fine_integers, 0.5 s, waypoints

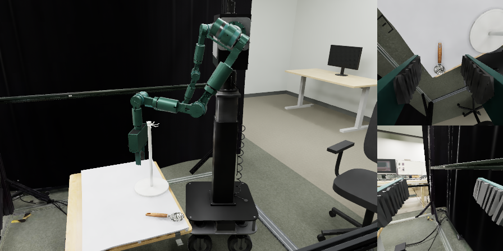R 542 -476 356, 99 -1 15, -1 -100 1, 80. L 456 453 328, 0 -1 -100, -17 -99 1, 49. Base. Camera 228 1690 957, -1 -94 -34, -100 1 0
54173,-47637,35630,20456,49,23691,8000,45647,45253,32765,31236,-2629,-31,4877,0,0,0

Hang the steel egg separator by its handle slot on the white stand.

53978,-47531,31801,19441,-85,24722,8000,44446,45277,28752,31284,-3015,-5,4833,-2,0,2
